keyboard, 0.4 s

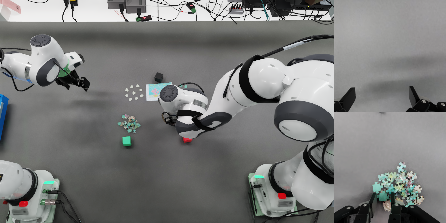R 85 1006 381, 20 98 7, 93 -21 31, 27. L -438 942 527, 0 100 0, 99 0 -11, 89. Camera 1024, 2 92 40, 100 -2 0

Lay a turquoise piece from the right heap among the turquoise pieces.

R> f2 x1 L> x1
